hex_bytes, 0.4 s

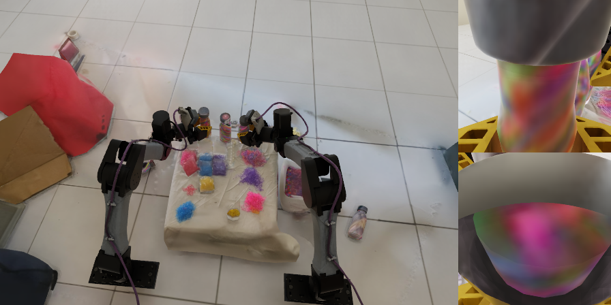R 60 895 617, -83 37 42, 45 1 89, 41. L -78 874 635, 91 9 40, 40 -1 -92, 39. Camera 971, 1 87 50, 100 -1 0

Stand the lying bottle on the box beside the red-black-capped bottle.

7B17EF86180D7DE8379E478D8008047F47DE7C59FC
